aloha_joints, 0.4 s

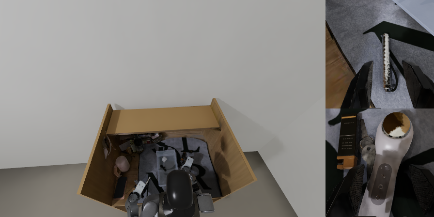R joints -16 -3 15 -11 51 35 -67, 306 -120 21, 65 -26 -71, -47 -88 -11, 52. L joints 47 22 31 -45 -8 23 -49, 132 218 69, 67 -30 -67, -49 -86 -10, 35. Camera -93 65 1111, 69 2 -72, 1 -100 -2
[0.820, 0.388, 0.539, -0.785, -0.132, 0.402, -0.856, 0.43, -0.271, -0.044, 0.259, -0.192, 0.887, 0.607, -1.165, 0.64]

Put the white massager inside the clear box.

[0.820, 0.388, 0.539, -0.786, -0.132, 0.402, -0.856, 0.43, -0.272, -0.044, 0.257, -0.188, 0.885, 0.602, -1.161, 0.00]
